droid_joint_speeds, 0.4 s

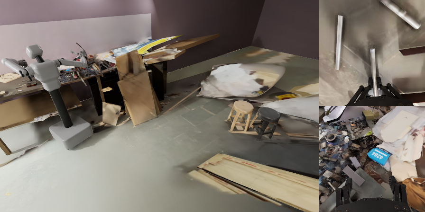R joints -46 61 65 -87 35 29 71, 359 -543 144, 72 40 -57, 48 -88 -1, 72. L joints -109 10 130 -68 -43 21 -65, 497 79 9, 0 1 -100, -93 36 1, 7. Camera -2399 723 1097, 49 -66 -57, -80 -60 0

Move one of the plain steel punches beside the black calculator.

[0.00, 0.00, 0.00, 0.00, 0.00, 0.00, 0.00, 0.00, 0.00, 0.00, 0.00, 0.00, 0.00, 0.00, 0.00, 0.75]
